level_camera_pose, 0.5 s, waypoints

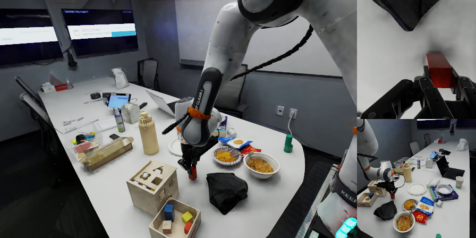R 9 561 621, 2 100 -2, -72 0 -70, 29. Camera 615, -4 43 90, 100 10 0
R502640405502600498428500430029

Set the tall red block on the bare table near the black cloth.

R501642407500600500430500429000
